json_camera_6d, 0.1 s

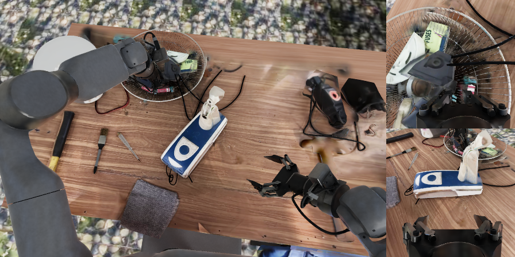R 185 116 768, -54 -15 83, 65 -70 29, 87. L -115 -180 1048, 23 9 97, 31 94 -16, 19. Camera 927, 0 -38 -93
{"right": {"position": [0.185, 0.116, 0.768], "rotation": [-0.540, -0.694, -0.476, 0.649, -0.704, 0.289], "gripper": 0.087}, "left": {"position": [-0.115, -0.180, 1.048], "rotation": [0.922, -0.341, -0.185, 0.313, 0.936, -0.164], "gripper": 0.019}}

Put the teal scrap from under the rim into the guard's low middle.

{"right": {"position": [0.185, 0.116, 0.768], "rotation": [-0.540, -0.694, -0.477, 0.649, -0.704, 0.289], "gripper": 0.087}, "left": {"position": [-0.116, -0.180, 1.039], "rotation": [0.922, -0.343, -0.181, 0.314, 0.934, -0.169], "gripper": 0.019}}
